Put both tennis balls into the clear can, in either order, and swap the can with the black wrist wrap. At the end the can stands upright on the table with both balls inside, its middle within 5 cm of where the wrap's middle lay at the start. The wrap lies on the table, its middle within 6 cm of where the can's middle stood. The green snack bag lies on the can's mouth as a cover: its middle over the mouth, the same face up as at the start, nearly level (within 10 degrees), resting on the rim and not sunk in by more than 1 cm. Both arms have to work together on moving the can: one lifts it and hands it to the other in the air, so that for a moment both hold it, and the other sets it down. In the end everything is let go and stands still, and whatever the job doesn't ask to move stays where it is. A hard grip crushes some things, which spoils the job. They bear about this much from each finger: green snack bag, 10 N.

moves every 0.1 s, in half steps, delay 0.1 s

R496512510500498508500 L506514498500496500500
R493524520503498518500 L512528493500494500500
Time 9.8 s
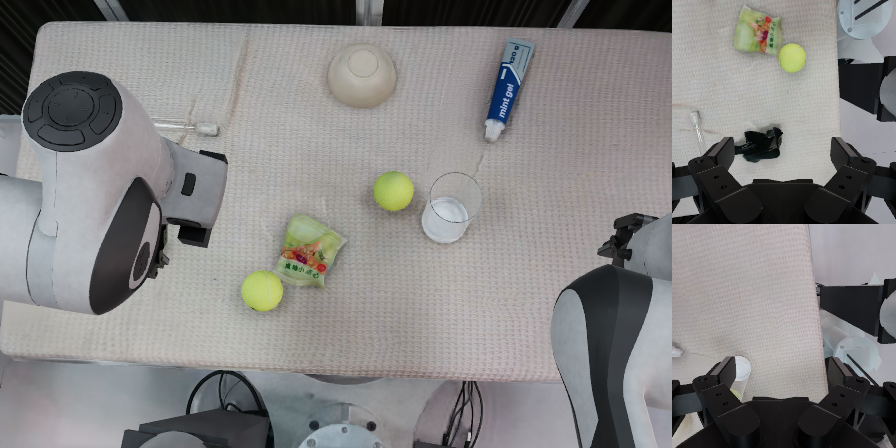C577 R580697276498600499479499402085e560612161 L454698297497600499482498402085e437612181

R486548539503496532500 L518546491500490500500
R482568553504494544500 L525560487500486498500
R479584561504492552500 L533578482500482498500
R479592565504490554500 L537588482500480498500
R484570549502492538500 L531568485500484498500
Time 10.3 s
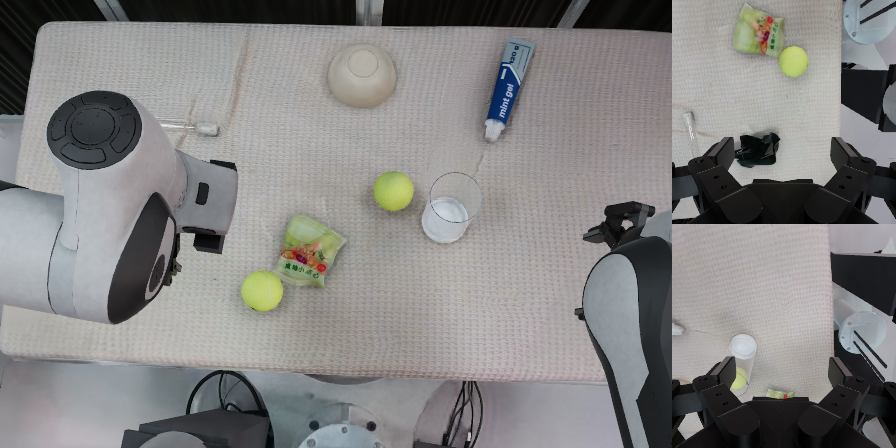C577 R576707284470595504482498402085e566609172 L457708295497600499489499401085e438612181

R486566553502492538500 L531572485500484498500
R483562559504492542500 L535574484502482496500
R486546551503494532500 L531560487500486496500
R491558556504494534500 L533568482500484496500
R489566563506492540500 L537576482500482496500
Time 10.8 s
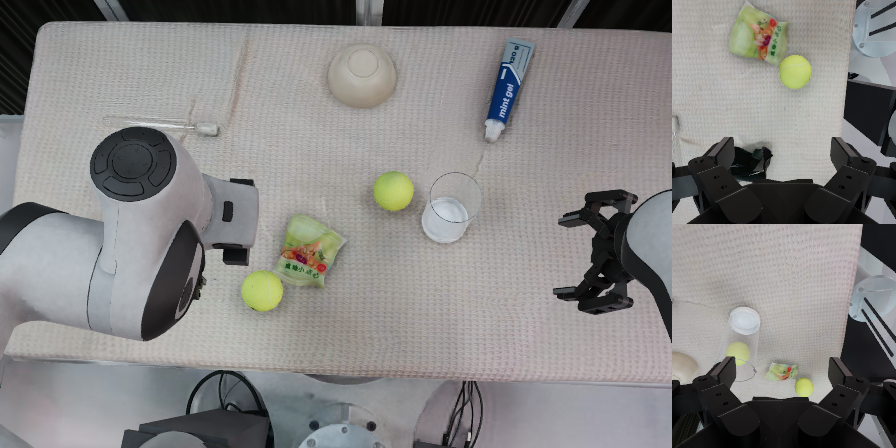C577 R573716292449586505485497401085e572606190 L461718293498600500498500400085e439610184

R490552550503494532500 L533562484500484498500
R492562552502492534500 L535570482500484498500
R487566557502490540500 L539576482500482496500
R488550547504490534500 L533562484500486496500
R492562552504490536500 L533570480498484498500
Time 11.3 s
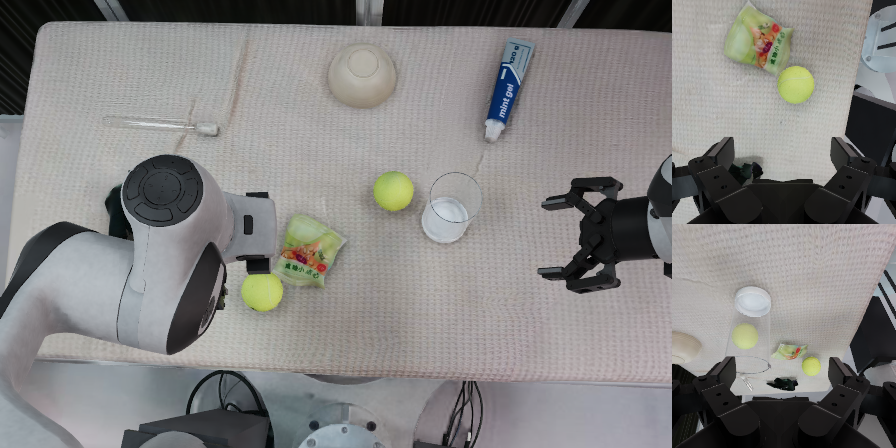C577 R571726300431572506488497401085e573607210 L465729290498600500506500400085e441609190

R489568559504490542500 L535576480498482498500
R490554548504492534500 L531560485500486498500
R496562550504492534500 L531564483498486496500
R496560550504492534500 L531562483498486496500
R496552548506492534500 L529558485500486496500
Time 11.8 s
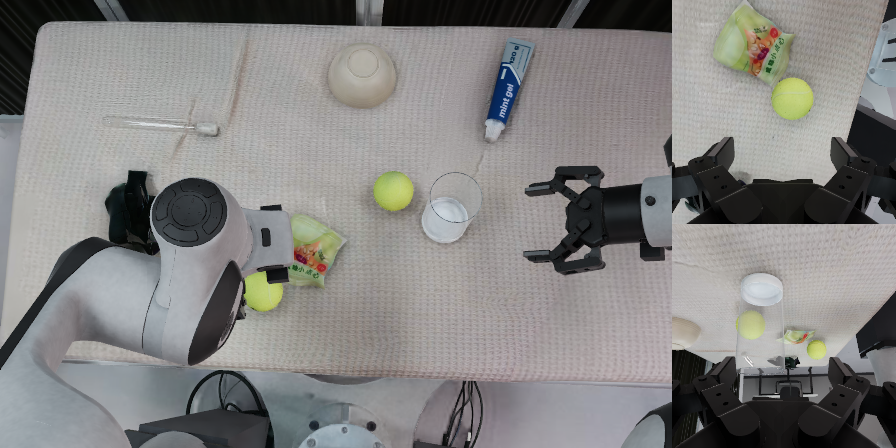C577 R568734307418558505492497400085e574613230 L469738289499600500513500401085e443607196

R496552544505494532500 L527552485498488498500
R496546540505494530500 L523544485498490498500
R494540534505494526500 L521536487498490498500
R495532530505494524500 L520530489500492498500
R495526526505496520500 L518526489500492498500
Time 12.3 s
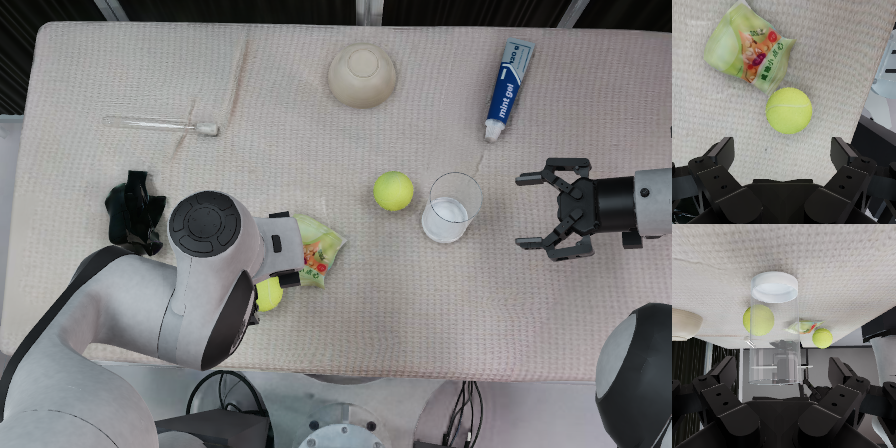C577 R567741312410544504495498400085e577623245 L471744288499600500518500402085e444605203

R497518520503496516500 L516522489500494498500
R497516518503498514500 L515522487500494498500
R495512516505498514500 L515524487500494498500
R495512516505498516500 L517528487500492498500
R495512514505498514500 L515526487498494498500
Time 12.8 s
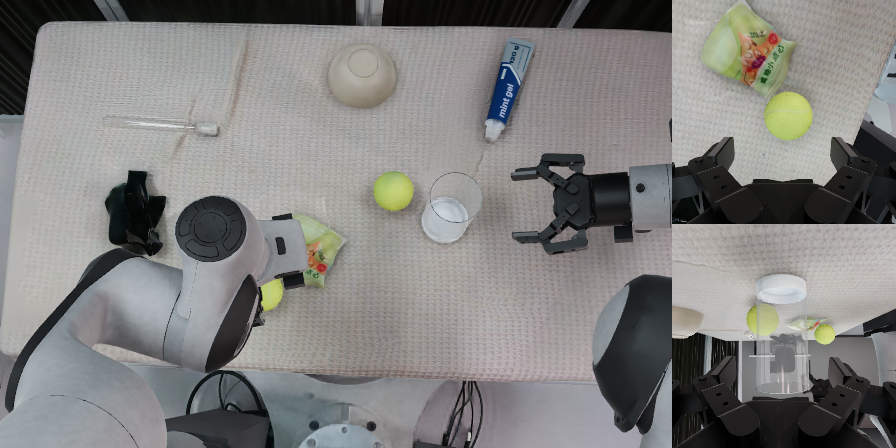C577 R567744315408539503496499400085e579628251 L472746287499600501520501402085e445605206

R498510510503498512500 L513522487498494498500
R498508508502498508500 L514516489
R498504506502500508500 L512512491
R498502506504500508500 L512510491
R498500504504500508500 L512510491
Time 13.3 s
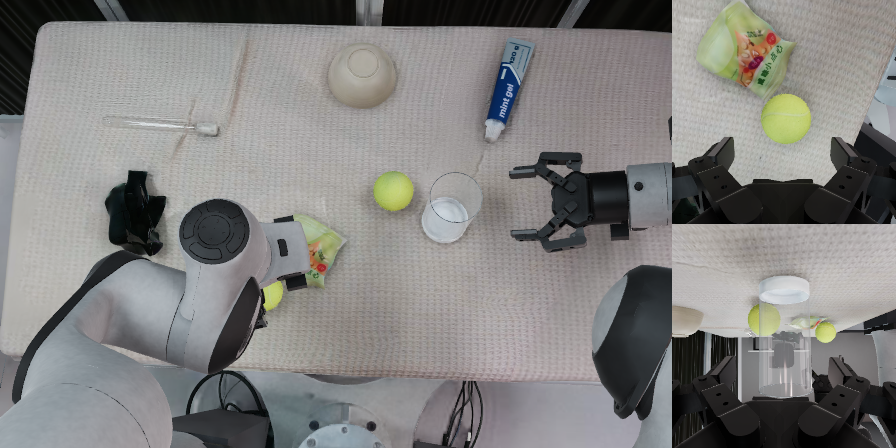C577 R567745316407536503496499400085e580630253 L473748287500600500521500402085e446605208

R498502504 L510508492
R500504502 L506508494
L502504496
hold
hold
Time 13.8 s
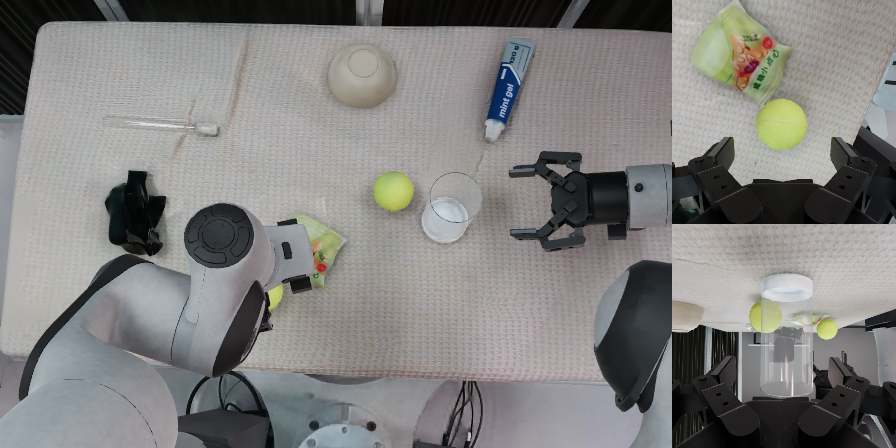C577 R567745316406534503496500400085e581631254 L474749286500600500523500403085e446605209

hold
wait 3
R478504497 L498514500
R456510496 L498528502
R430518493 L498542500
R415526490 L498548500
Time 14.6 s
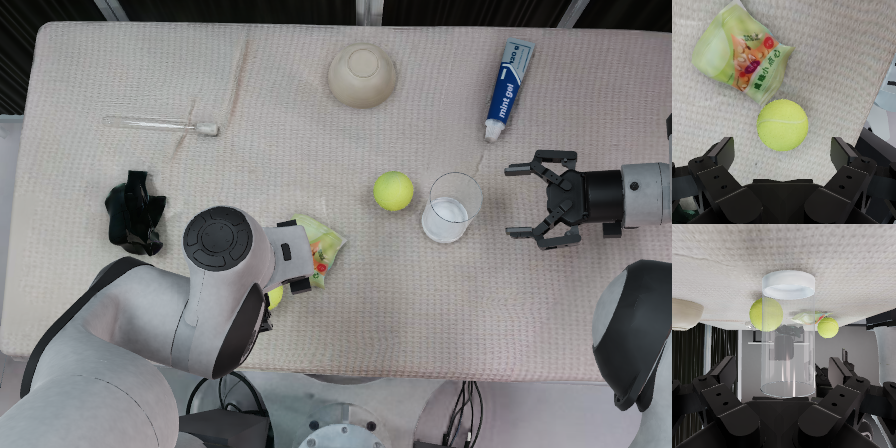C577 R561746317405531503497500400085e579632255 L474752286501600501523501403085e447605213

R429526489498500494500 L498542500
R437526489498500492500 L498542504
R450522492500502492500 L496542506
R462518494500504494500 L494536508
R468516493502504494500 L494532508
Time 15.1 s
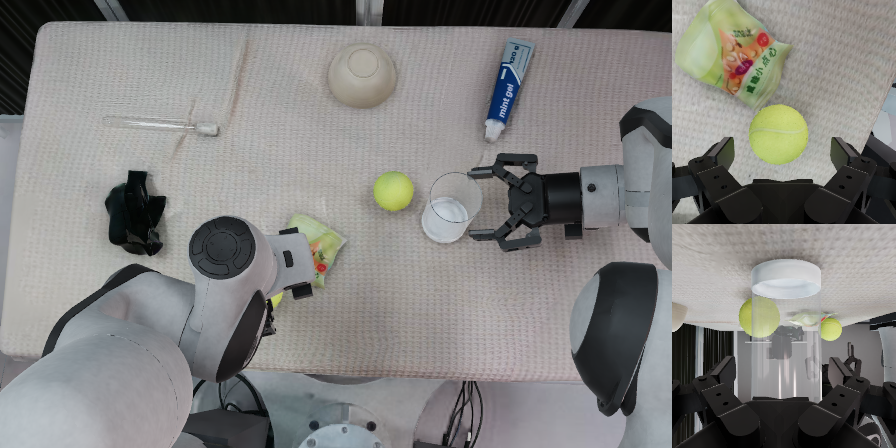C577 R550749317405532502498499400085e576632255 L474758285501600501523500403085e449605221

R472514493502502494500 L494526508
R474514493502502494500 L496522510
R476514493500502492500 L496518510
R480512493500502492500 L499514512
R482512493500502492500 L499514512
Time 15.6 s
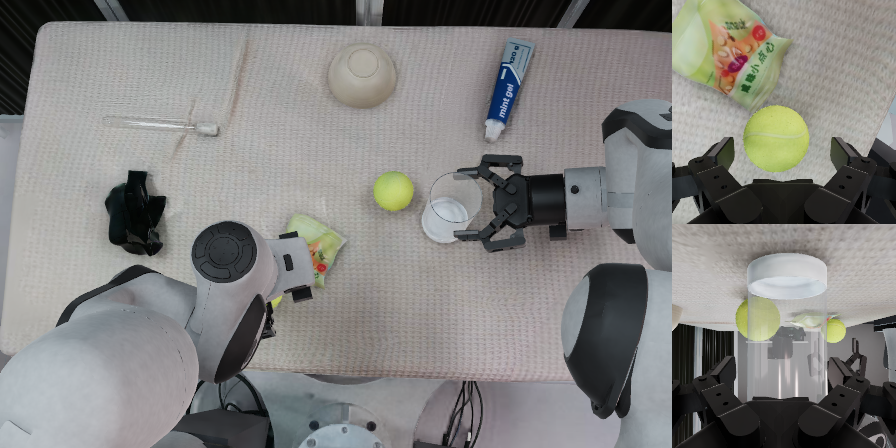C577 R546751317405532502497500400085e575632256 L474762285501600500523500403085e450606227

R482512493500502494500 L499514512
R480512493500502494500 L497516512
R484512493500502494500 L497514512
R488510493500502494500 L497512512
R494510492500502494500 L499508512
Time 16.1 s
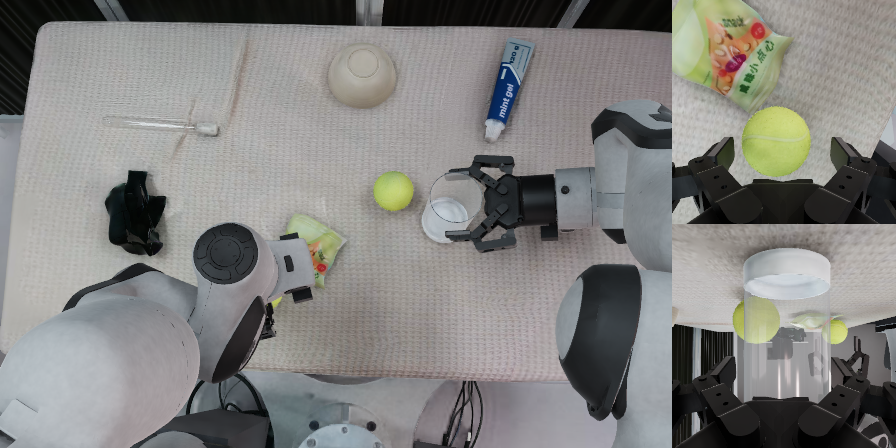C577 R543752317405531502497499400085e574632256 L474763285501600500523500403085e450606229

R496510492500502494500 L499506512
R498510492500502492500 L499504512
R498510494502502492460 L499504512500502502460
R496506494502502494460 L498504510500502500460
R496498494502500496460 L498502506500502500460
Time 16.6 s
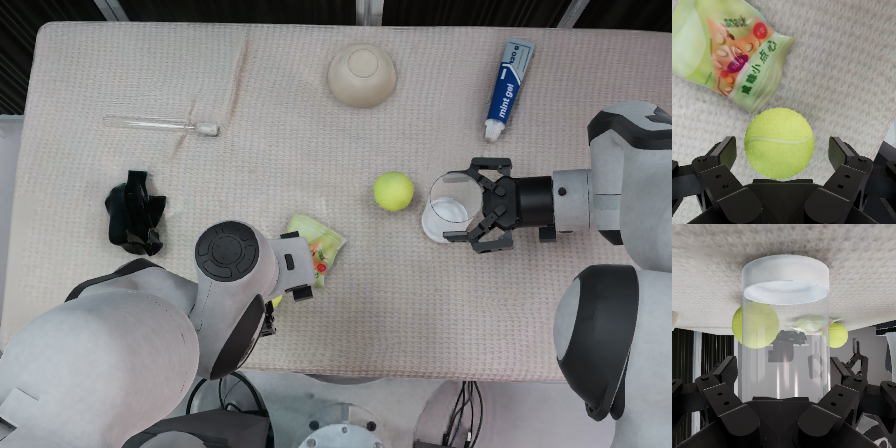C577 R543753316406534503497500400072e573632256 L474764286500600500523500403068e450607231

R498494496500500498460 L500502502498500500460
R502494498500500498460 L500500500500502500460
R502494498500500500460 L498500498500502500460
R504496500500500500460 L498500498500502500460
R504498500 L498500498500502500460
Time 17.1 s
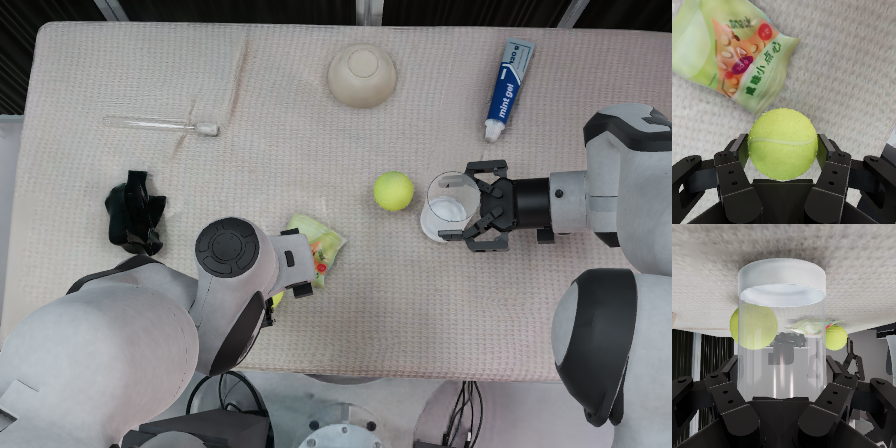C577 R542753316406534503496500400071e573631255 L474764286500600500523500403058e450607232

hold
hold
hold
hold
hold
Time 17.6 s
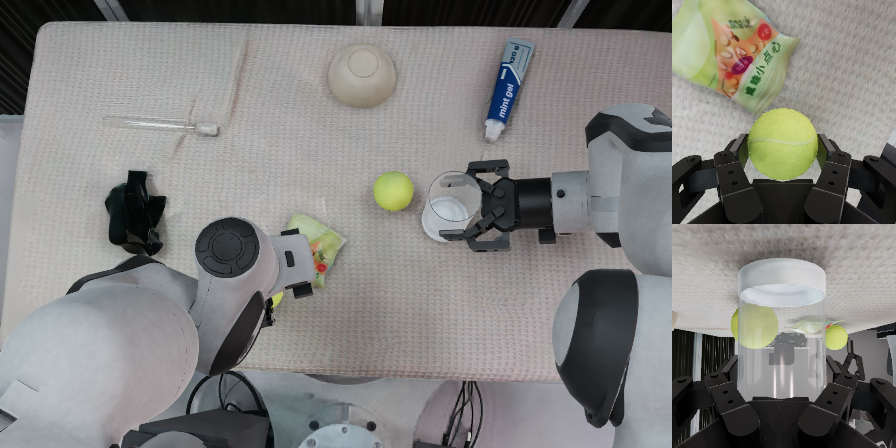C577 R543753316406535504496500400071e573631255 L474764286500600500522500403058e450607232

hold
hold
hold
R500476498 L498478498
R500452498 L498456498
R508426496498500490490 L508422500500500496490
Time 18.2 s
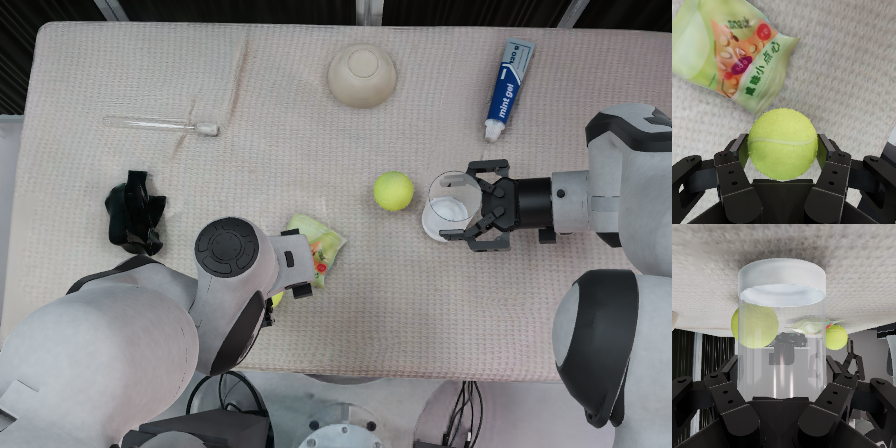C577 R543751316406535504497501400071e572628252 L473763286501600499522499403058e449606227

R516406489497500480490 L520392503502500492490
R523418483497500468490 L546384510505504482490
R529438481496502460490 L567388513507506472490
R523462479496502464490 L566412509505506470490
R525480475496502460490 L578432508502506464490
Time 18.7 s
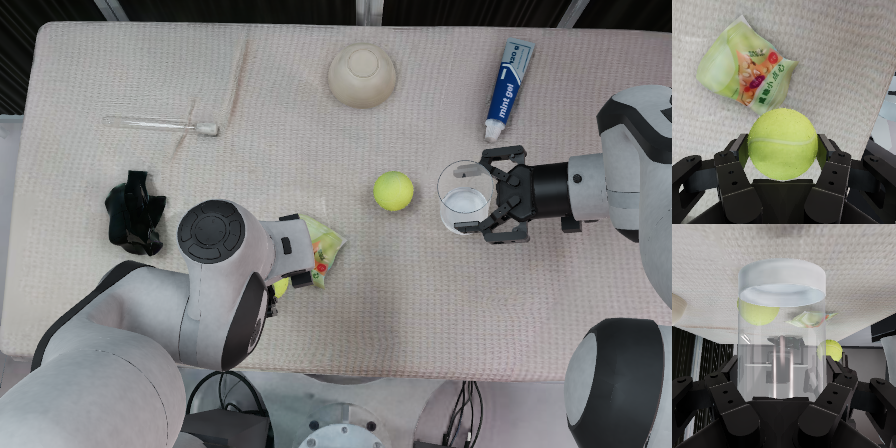C577 R548739315414551503498501400071e570619241 L480748289512599502520500402058e445605214

R529494475496502456490 L589446512502508458490
R525500479496504464490 L576462509500506466490
R527496481496504462490 L583464512500508462490
R533494480496504458490 L593464516500508458490
R527494483496504466490 L579470514500508466490
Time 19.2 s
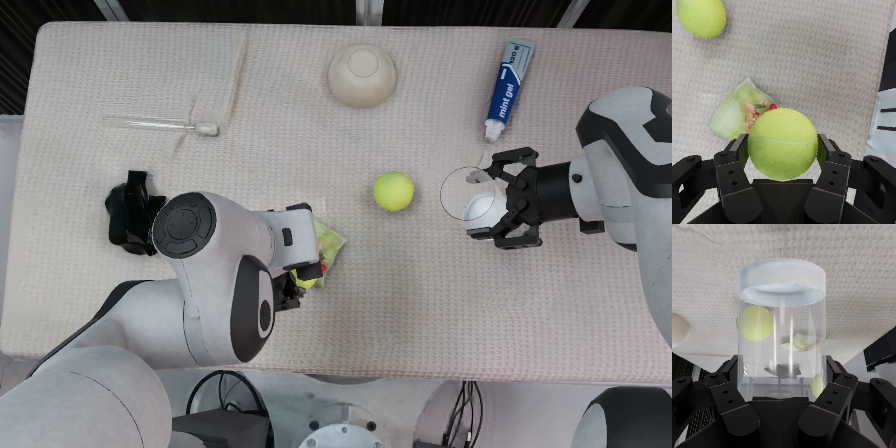C577 R553740312429571502498500400071e568612230 L492742292534594504516498401058e441605212

R527490485498504464490 L587470518500508464490
R531490483498504460490 L597468522500510458490
R527492485498504466490 L585472518498508464490
R527490485498504464490 L591470522500510462490
R533490484498504458490 L599468524500510458490
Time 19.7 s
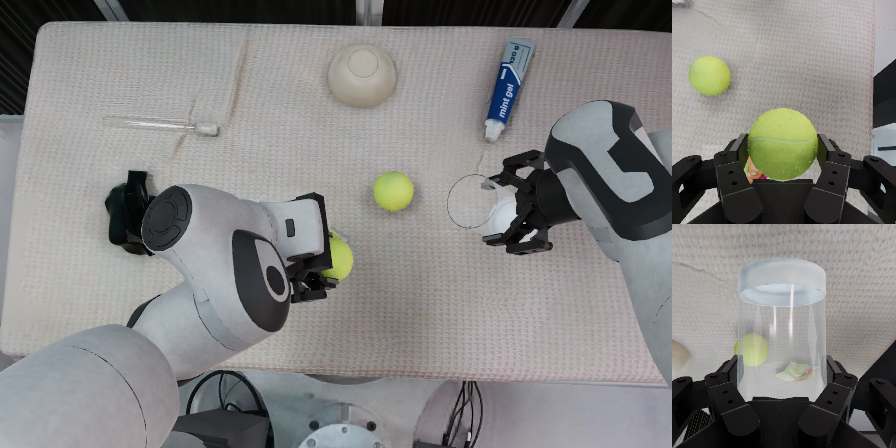C577 R558739310445583501498500400071e568609223 L503738294550587504512497401058e441605217

R527492487498504466490 L585470520500508464490
R527490487500504464490 L591468524500508462490
R531492487500504460490 L599464525502510456490
R526492489500504466490 L587468522502508462490
R524490489502504464490 L591466526502508460490
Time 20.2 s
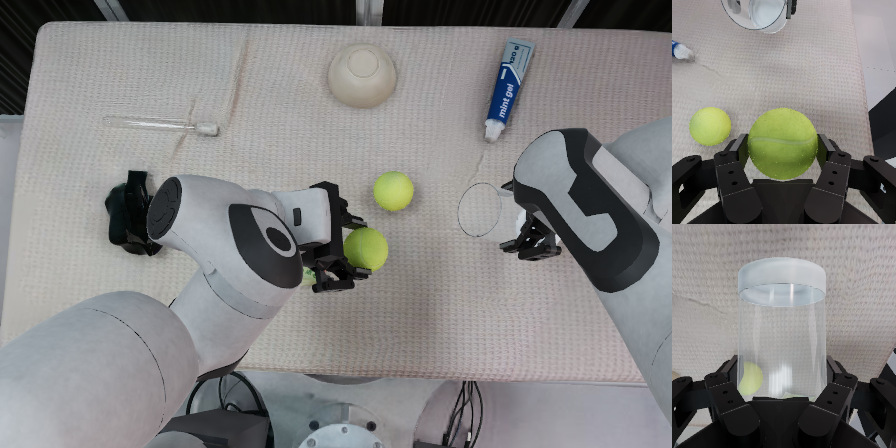C577 R565739307466594499498498400071e567607216 L515735298568573502507497400058e444605223

R528490489502504460490 L599464527502508458490
R522492491502504466490 L587466524502508464490
R520490493503504468490 L589466526504508462490
R520490493503504470490 L589464526504508460490
R520492495503504472490 L585464524504508462490
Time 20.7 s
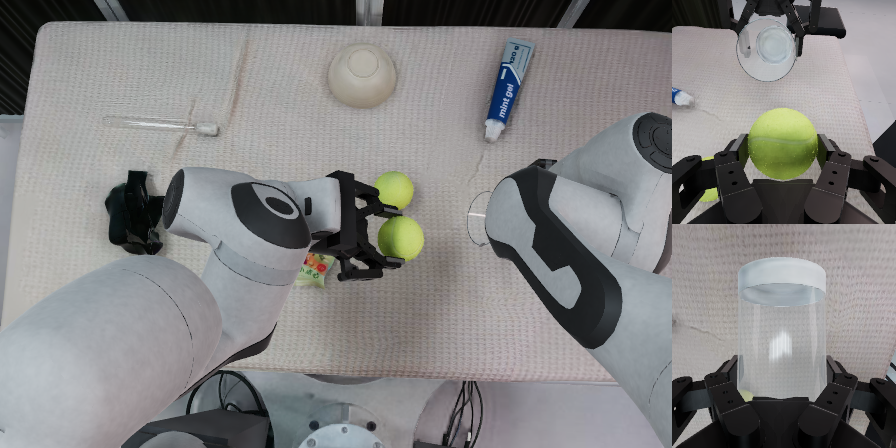C577 R570738305487599498498498400071e568606212 L527731301581558500502497400058e449606230

R516492497505504478490 L579466524502506466490
R512494499505504484490 L571468523503506470490
R510494502505504488490 L563468521503504472490
R508494502504504492490 L557468519503504474490
R508494504504504492490 L549470518503504478490
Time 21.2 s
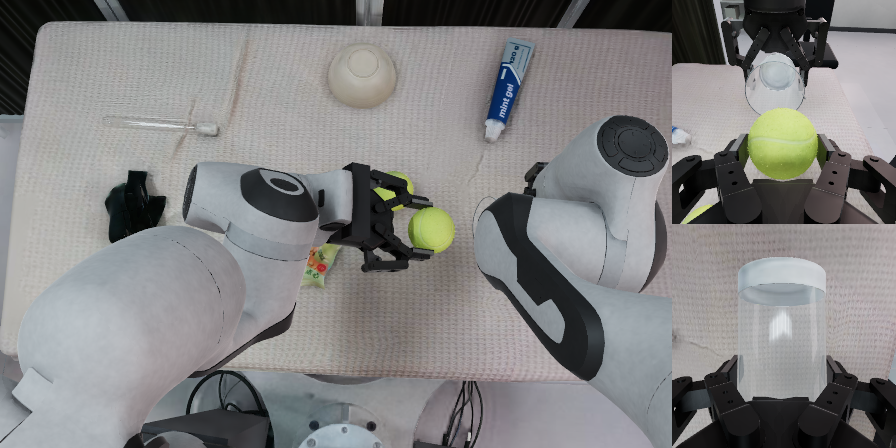C577 R571738304498600498498498400071e568606210 L537729303589545498498498400058e454608236

R506494504504504494490 L543470516503502480490
R504494504504504496490 L541470514501502480490
R504494504504504496490 L541468512501502480490
R504494504504504496490 L541468512501502480490
R502494504 L537470512503502482490
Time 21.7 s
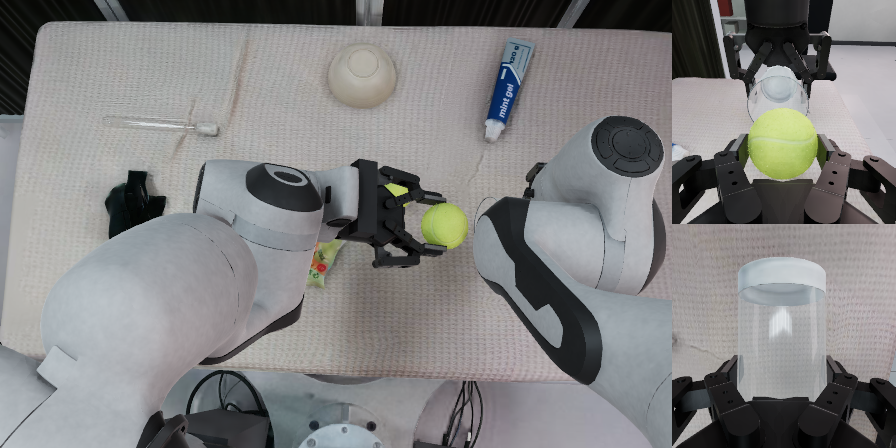C577 R572738304500600499497499400071e568606210 L541728304592540497497499400058e456609238

R500496502 L531472513501502484490
L525474511501502488490
L522472509501500488490
L520472509501500488490
L520472507501500488490
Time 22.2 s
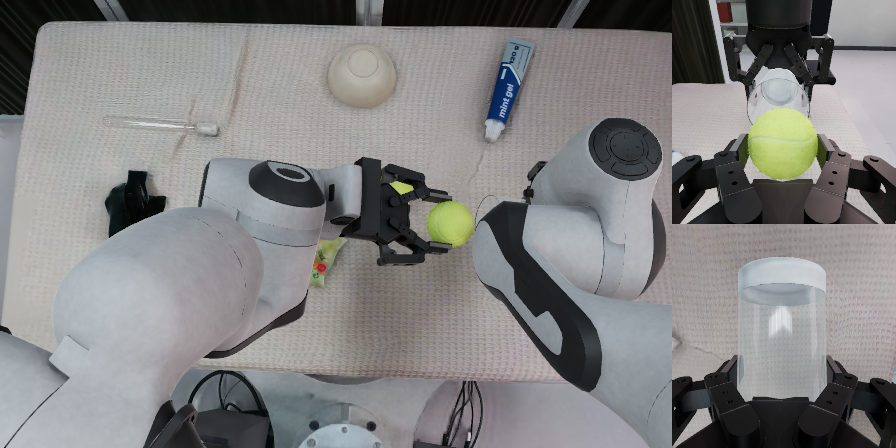C577 R572737304500600500496500400071e568606209 L542727305593537497497499400058e457610240

L516476507502500492490
L512486503
L508494500
L504498498
L502500496
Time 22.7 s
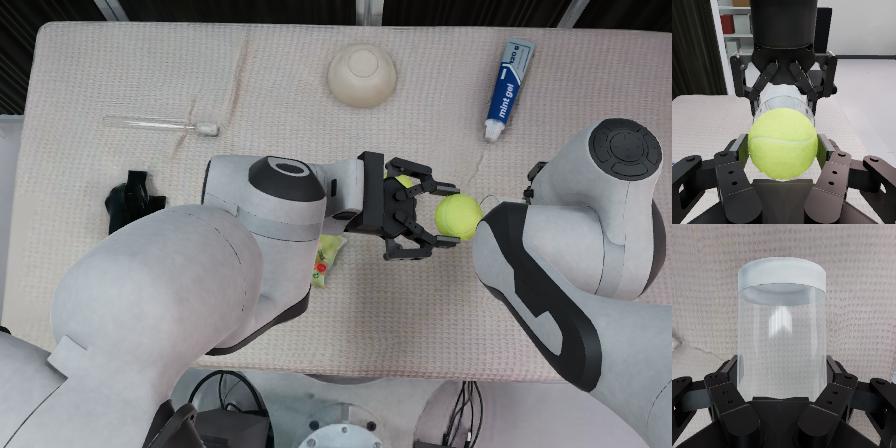C577 R572737304500600500496500400071e568606209 L544724306594534497497500400058e457610240

hold
hold
hold
hold
hold
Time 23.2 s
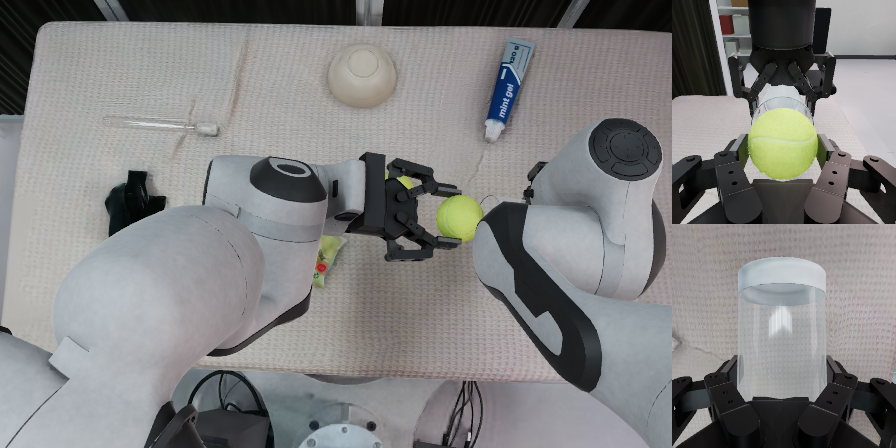C577 R572737304500600500496500400071e568606209 L544724306594534497496500400058e458610240

L514508499
L524512499
L530514499
L532516501
L532516503
L528516503
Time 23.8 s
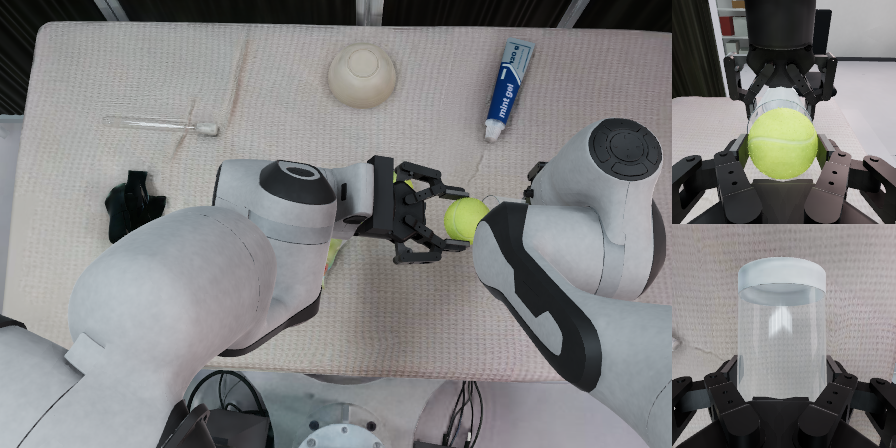C577 R572737304500600500496500400071e568606209 L548725305594533497497500400058e459611240

L522514505
L520514505
L520512505
L522512505
L518512503
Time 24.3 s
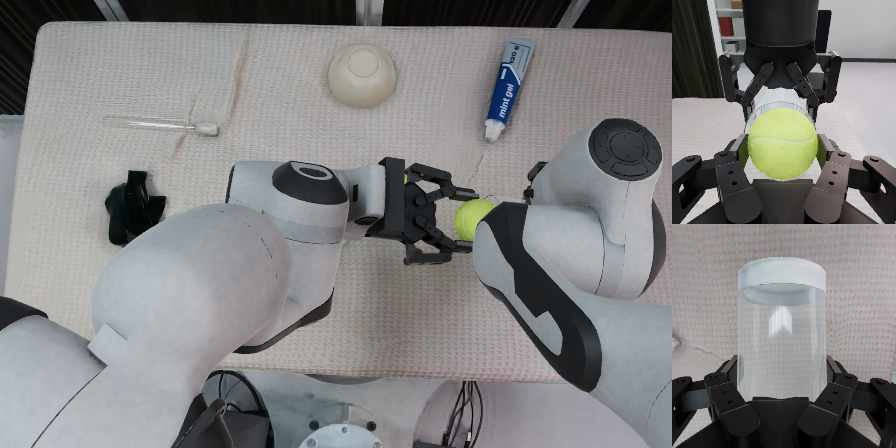C577 R572737304500600500496500400071e568606209 L552727305594533496496500400058e462612242

L514510503
L508508504
L506508504
L504506504
L504504504
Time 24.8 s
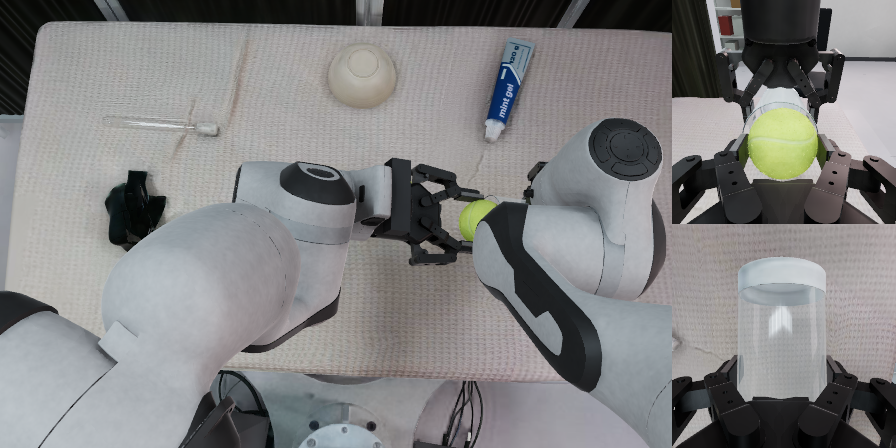C577 R572737304500600500496500400071e568606209 L553728305594534497496500400058e463612242

L502502504
hold
hold
hold
hold
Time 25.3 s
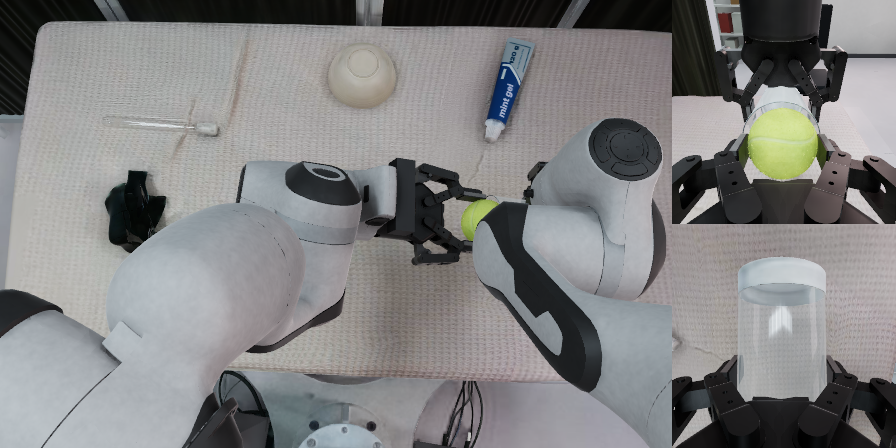C577 R572737304500600500496500400071e568606209 L553728305594535497497500400058e463612243

hold
hold
hold
hold
hold
L500500498500502498527
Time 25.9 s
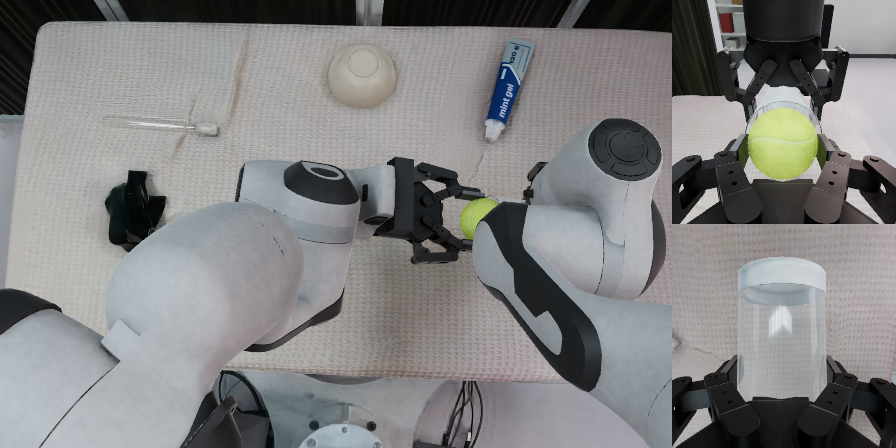C577 R572737304500600500496500400071e567606209 L553728305594535497497500400058e463612243

L500500498500500498527
L500500498500500498527
L500500498500500498520
L500500498500500498511
hold
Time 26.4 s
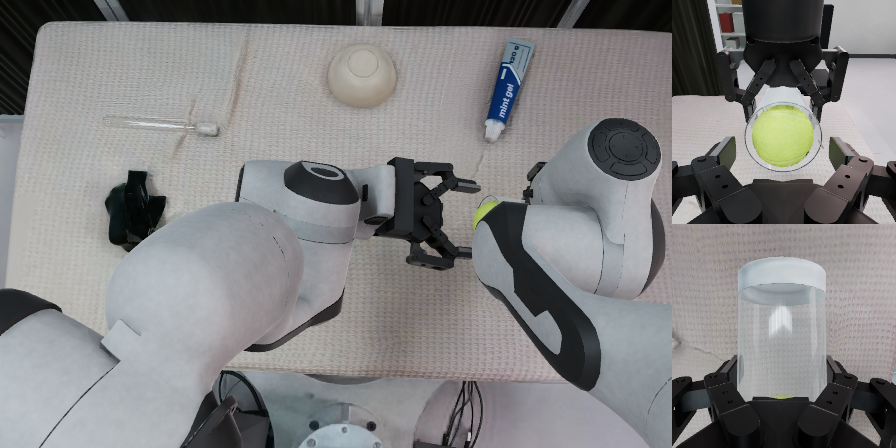C577 R572737304500600500496500400071e567606209 L553728305594534497497500400085e463612243

hold
hold
hold
hold
hold
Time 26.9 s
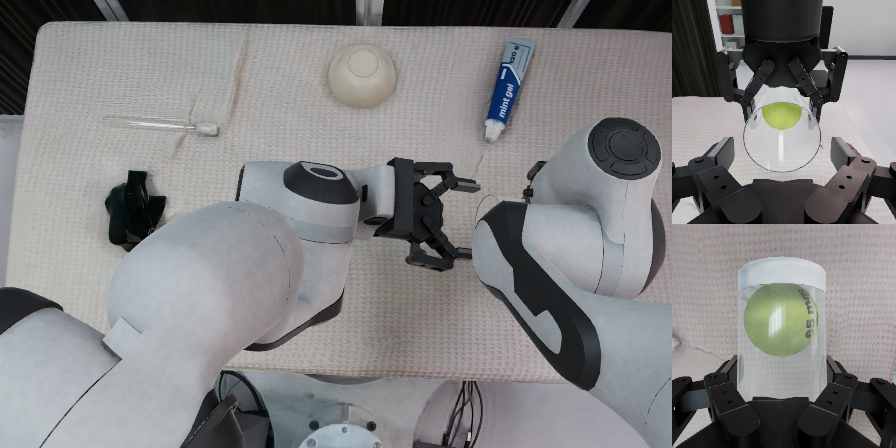C577 R572737304500600500496500400071e567606209 L553728305594534497497500400085e463612243

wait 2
L478492499
L458484500
L430486509500502510500
L411486514501502520500
L420486512499502520500
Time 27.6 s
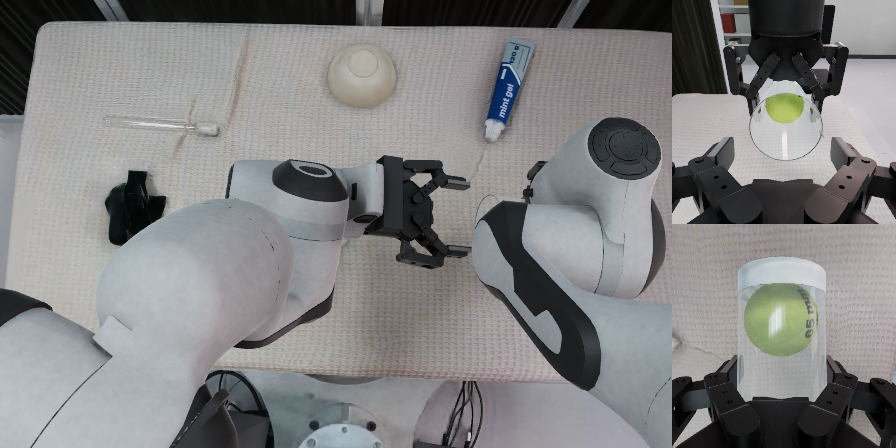C577 R572737304500600500496500400071e567606209 L547729307593536497497501400085e461612243

L431500519497500532500
L443516523498500542500
L451530528498502550500
L458536538500500552500
L464540544500500554500
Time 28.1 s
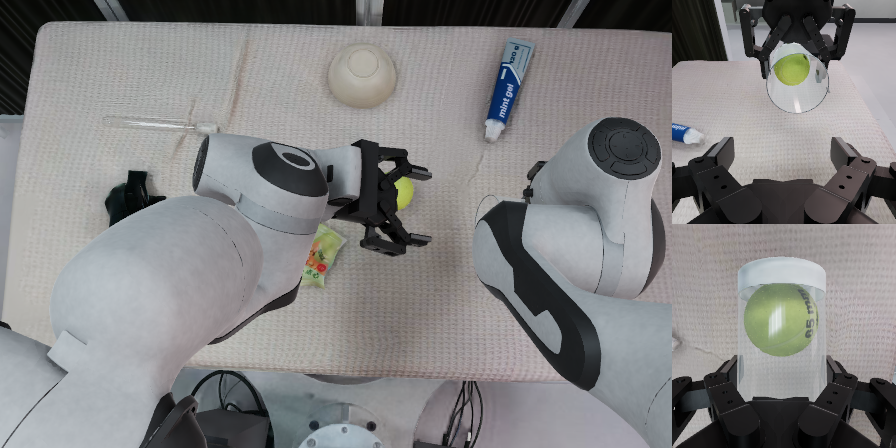C577 R572737304500600500496500400071e567606209 L535733312583555497496501400085e458610241

L468542548500498554500
L470546551501498556500
L470550555503498556500
L470550555502498554500
L474546553504496548500
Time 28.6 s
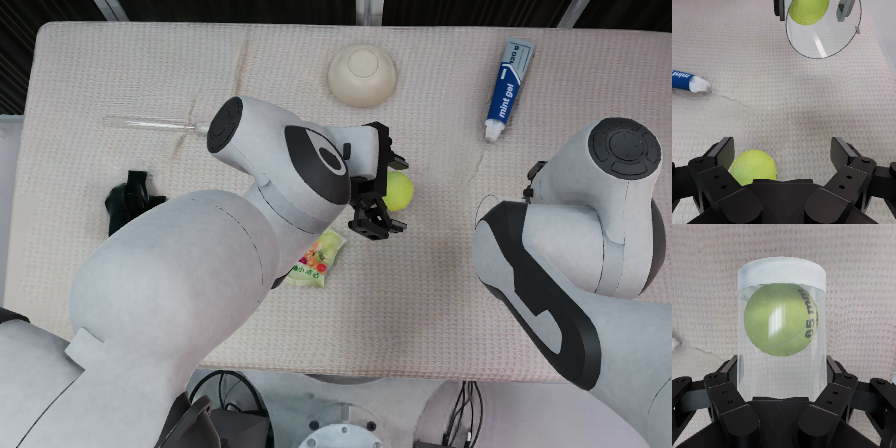C577 R572737304500600500496500400071e567606209 L527741318562579496494499400085e460612242

L480538551504496540500
L484530547506496534500
L488522545505496530500
L490516541505494526500
L492510538505494522500
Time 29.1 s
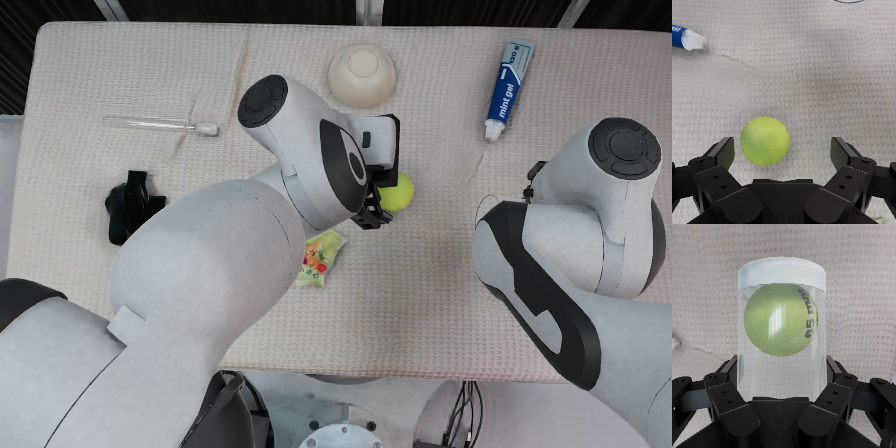C577 R572737304500600500496500400071e567606209 L522748323545589495494497400085e465614246

L494508536507494522500
L498504534507496516500
L499502532507496516500
L498504534507496516500
L497502532509496516500
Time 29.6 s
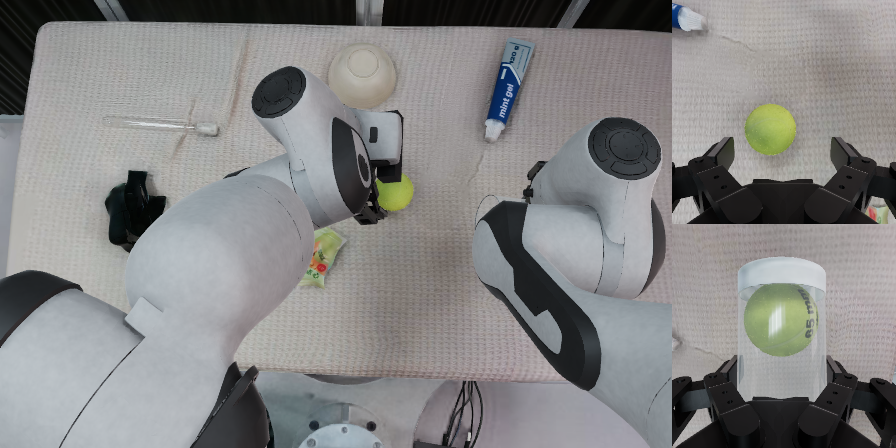C577 R572737304500600500496500400071e567606209 L521750324539592495494496400085e466615247

L501498530509496512500
L505496528508496510500
L505494526508496508500
L505492526508496508500
L505492524508496508500
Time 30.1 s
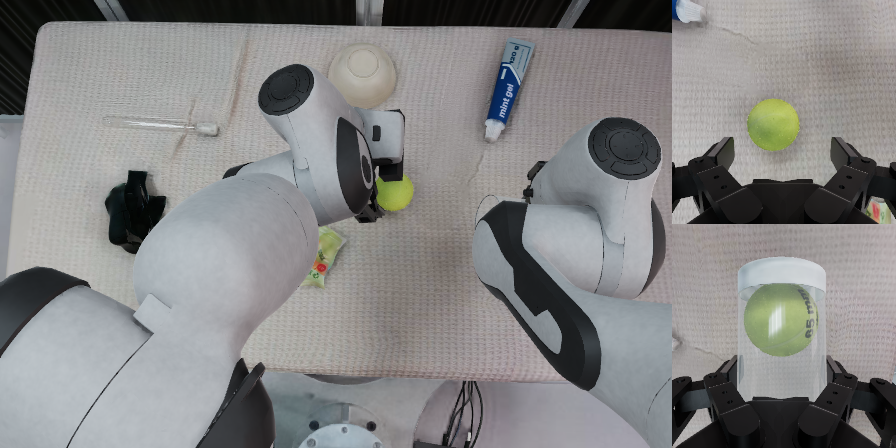C577 R572737304500600500496500400071e567606209 L520751326536593496494498400085e467616247

L507492520506496506500
L505496512
L500500506
L498502502
L496502500
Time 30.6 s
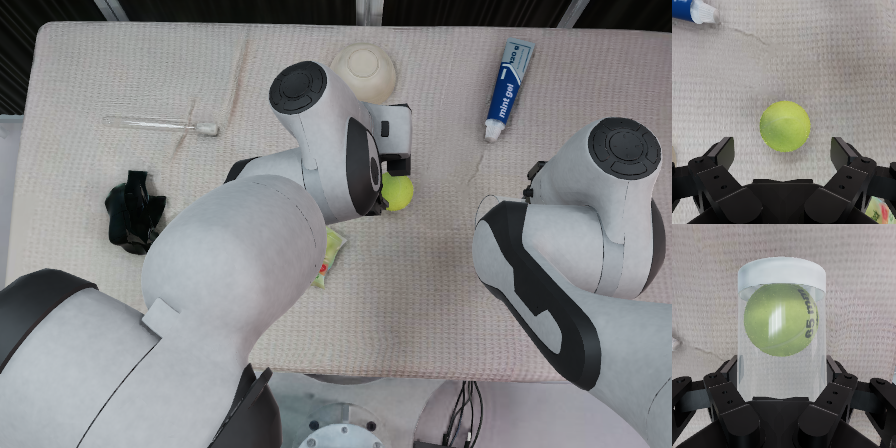C577 R572737304500600500496500400071e567606209 L521750328534594499496500400085e469616247

hold
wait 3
L506514496
L510532494
L516546493
L522552493
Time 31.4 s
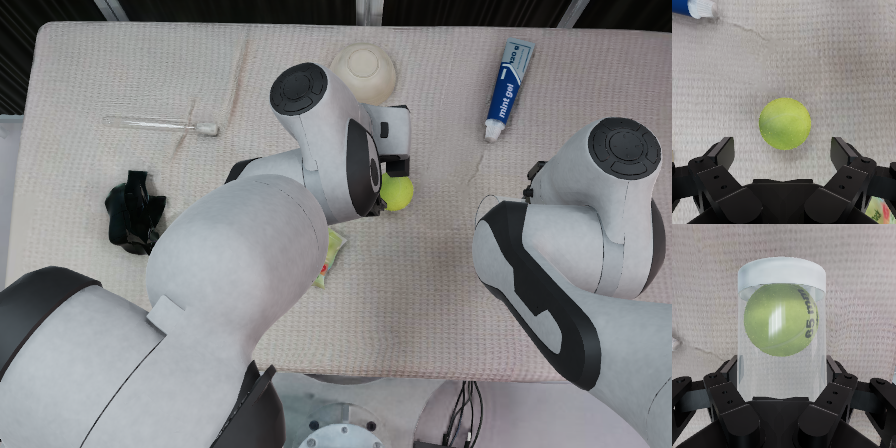C577 R572737304500600500496500400071e567606209 L521753327533594499496500400085e470617248

L522550497
L518536501
L516528503
L514522505500502494500
L514518505502502494500
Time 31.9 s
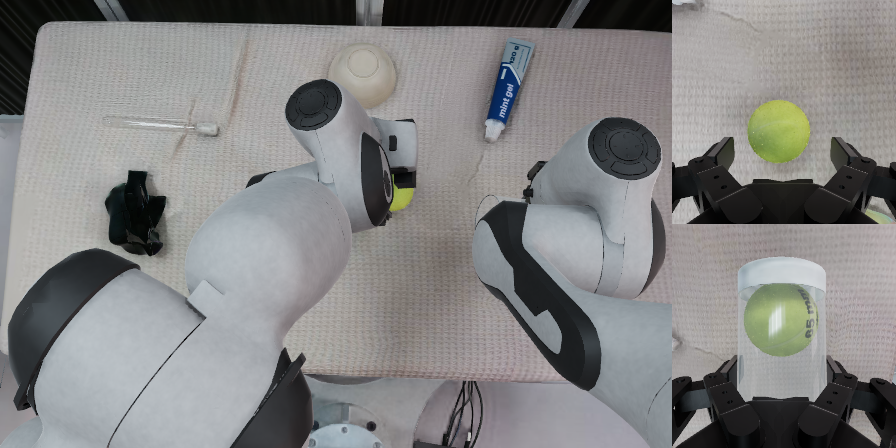C577 R572737304500600500496500400071e567606209 L523760326532595498497499400085e474620251

L512518505502502494500
L512518505502502494500
L512520505500502494500
L512518505500500494500
L510514506502500494500
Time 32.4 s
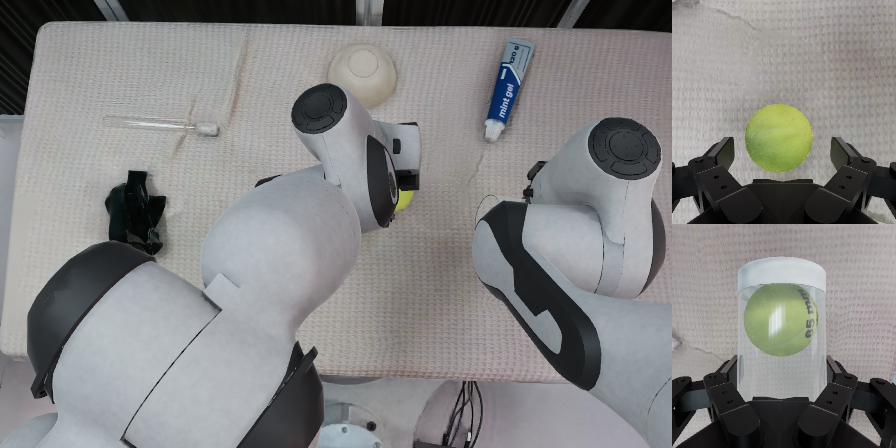C577 R572737304500600500496500400071e567606209 L525763326531595498497499400085e476622252

L508508504502502494500
L506504504502502494500
L506500504502502492500
L504500504502502492460
L504500504502502494460
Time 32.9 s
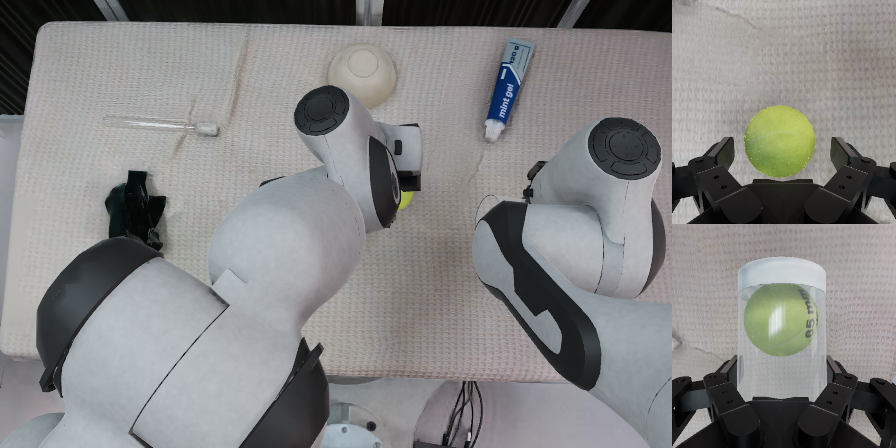C577 R572737304500600500496500400071e567606209 L525764327533595498497499400077e476623253

L502500502500502496460
L502500502500500496460
L504500500500500498460
L502502498500500500460
L502502498500500500460
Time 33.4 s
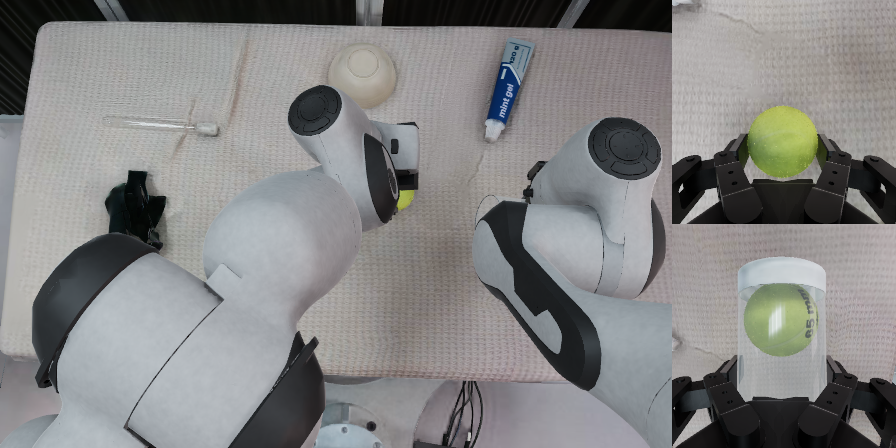C577 R572737304500600500496500400071e567606209 L526764327534594499497500400058e476623254

L502502498500500500460
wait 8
L498476500
L498452500
L502416494500500494490
L503382488499500488490
L507364472497500474490
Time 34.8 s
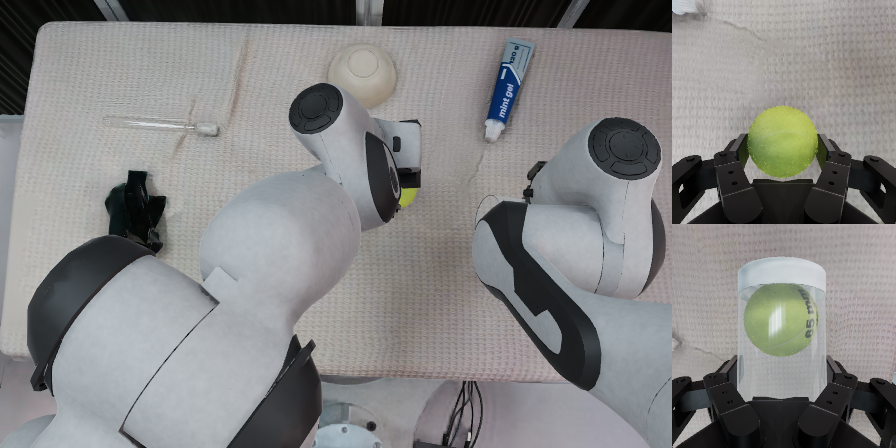C577 R572737304500600500496500400071e567606209 L528759328537593500496502400058e473621252

L504360452494500462490
L501378440494500452490
L501398432494502448490
L503414430496504446490
L507420432496504446490
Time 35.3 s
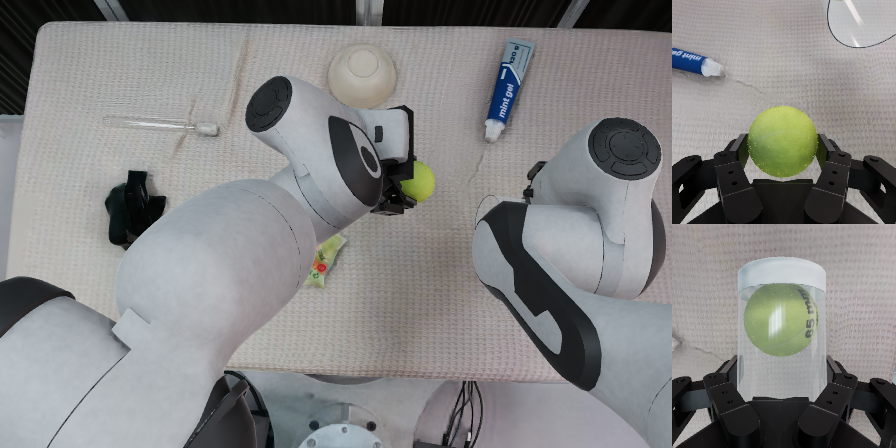C577 R572737304500600500496500400071e567606209 L531740321563578499498500400058e462613244

L509420434497504444490
L511418435497502444490
L513418437499502442490
L513416437499502442490
L523430443500502448490
